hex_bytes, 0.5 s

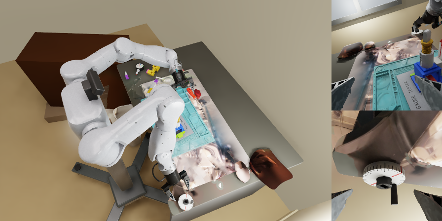R 77 1069 246, 43 71 -55, 79 -1 61, 81. L 122 942 766, 38 38 -85, -92 25 -30, 82. Camera 1118, 0 82 57, 100 0 0

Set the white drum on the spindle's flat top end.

83781B8FE8557D683400080080080080080080000C
